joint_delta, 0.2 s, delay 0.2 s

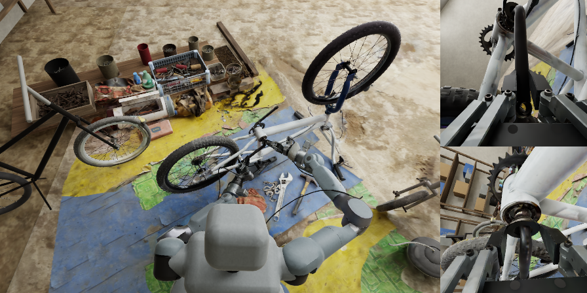R joints 2 34 -55 67 129 -30 -27, 673 -203 441, 57 77 -27, 17 -44 -88, 43. L joints 45 -78 24 -82 29 15 -25, 600 -107 379, 92 -38 7, -18 -58 -80, 15. Camera -100 38 1635, 52 1 -85, 3 -100 0

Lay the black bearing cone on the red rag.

R447462510602539662536493 L514514501476501504498530
